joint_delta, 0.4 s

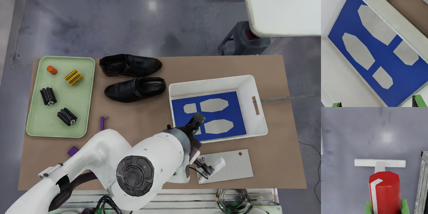R joints -60 24 29 -101 -9 120 58, 535 -764 105, 0 5 -100, -100 -9 0, 29. L joints -23 -5 -30 -130 -3 160 80, 379 -106 223, 33 -44 -83, -67 51 -54, 70. Camera 305 3 847, 23 -1 -97, -2 -100 0

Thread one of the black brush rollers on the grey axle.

R499486505478506511504471 L492441543473428409589500
